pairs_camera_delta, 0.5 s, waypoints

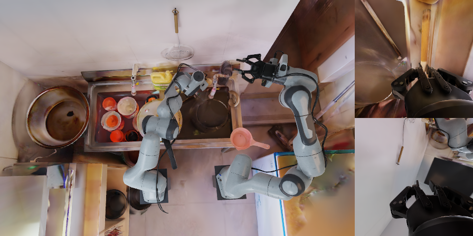R 277 -246 1121, -95 -26 16, -25 96 9, 39. L 136 -276 1894, 0 -3 100, -4 -100 -3, 16. Camera 1794, -6 -24 -97

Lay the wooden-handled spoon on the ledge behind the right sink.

R: position x=+0 y=+0 z=+0 grip=+1 | L: position x=+1 y=+4 z=+6 rotation rx=+0.0 ry=+0.2 rz=-0.1 grip=-16
